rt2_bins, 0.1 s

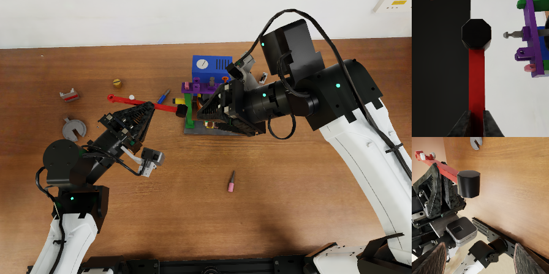R 290 10 330, 7 77 -63, -4 -63 -77, 52. L 334 137 298, 74 -67 5, 8 2 -100, 12. Camera 70 30 787, 37 -2 -93, -3 -100 1

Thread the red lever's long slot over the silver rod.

0 128 128 128 128 128 128 123 126 128 129 129 124 127 255
